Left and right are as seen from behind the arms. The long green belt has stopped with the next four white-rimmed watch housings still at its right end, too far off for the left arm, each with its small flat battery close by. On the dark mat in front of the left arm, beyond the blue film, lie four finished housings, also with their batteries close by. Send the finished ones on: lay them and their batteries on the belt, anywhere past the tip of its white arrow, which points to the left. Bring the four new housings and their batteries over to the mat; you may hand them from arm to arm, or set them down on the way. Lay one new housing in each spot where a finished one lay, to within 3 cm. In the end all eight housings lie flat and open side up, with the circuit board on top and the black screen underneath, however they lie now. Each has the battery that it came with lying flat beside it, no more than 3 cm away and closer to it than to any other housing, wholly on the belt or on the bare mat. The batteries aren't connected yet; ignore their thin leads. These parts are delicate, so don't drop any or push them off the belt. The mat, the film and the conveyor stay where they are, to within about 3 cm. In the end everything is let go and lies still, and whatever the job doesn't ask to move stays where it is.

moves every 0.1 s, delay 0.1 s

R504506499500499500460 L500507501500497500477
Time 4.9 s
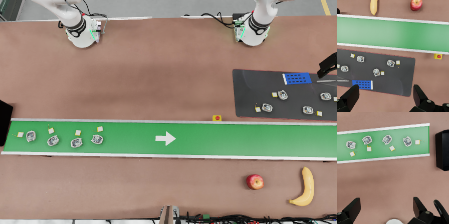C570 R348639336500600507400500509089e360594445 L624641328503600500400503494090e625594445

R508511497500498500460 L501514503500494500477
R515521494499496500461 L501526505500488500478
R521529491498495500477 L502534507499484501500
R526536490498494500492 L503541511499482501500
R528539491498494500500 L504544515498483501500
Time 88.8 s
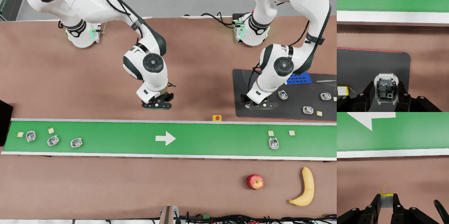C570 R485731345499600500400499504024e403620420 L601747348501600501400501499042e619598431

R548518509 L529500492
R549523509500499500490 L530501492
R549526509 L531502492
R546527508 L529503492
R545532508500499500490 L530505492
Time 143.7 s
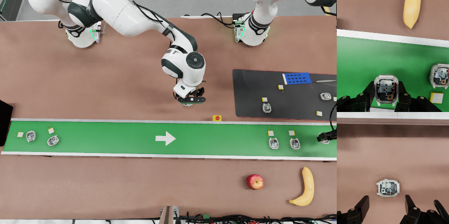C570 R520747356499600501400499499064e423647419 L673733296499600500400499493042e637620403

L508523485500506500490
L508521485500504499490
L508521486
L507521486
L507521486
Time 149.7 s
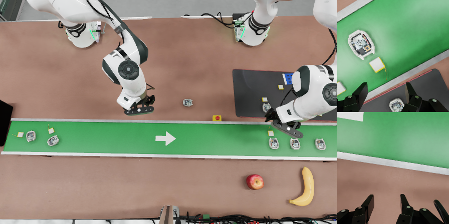C570 R459733339496600501401497485049e392612421 L617733316496600503415495552067e625605418

R455496496499494497500 L466498513497513497500
R454497496499495497500 L466498513497513497500
R453497497500495497500 L465498514497514497500
R455497497500494497500 L466498513497514497500
R455497496499494497500 L465498513497514498500
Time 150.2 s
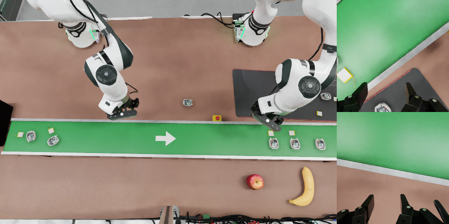C570 R441733335497600501402497481049e385608422 L601734323497600503424496565067e621603422

R455497495499494497500 L465498512497514498500
R456497496499494498500 L465498511497513498500
R455497496499494498500 L465498511497513498500
R456496495499494497500 L464498511497514498500
R457496495499495497500 L464498511497514498500
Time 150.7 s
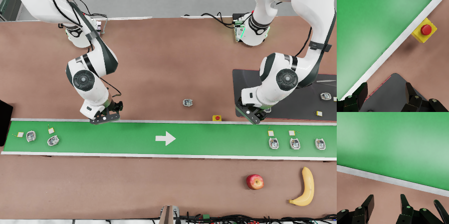C570 R423733331497600501403497477049e379606423 L586734330498600503435496576067e618601425

R456497495498495497500 L464498511497514498500
R456497495498494498500 L463498510497513498500
R457497495498494498500 L464498509497513499500
R457497495499494498500 L463498509497513499500
R457497494499494497500 L463499509497514499500
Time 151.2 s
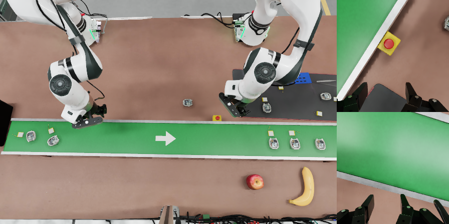C570 R405732327497600501404497473049e374605424 L571734337498600504447496585067e614601426

R458497494499494497500 L463499509497513499500
R457497494499494497500 L462502509497514499500
R457497494499495498500 L461504509497514499500
R458497495498495498500 L461506508497513499500
R458497494499494498500 L460511506497513499500
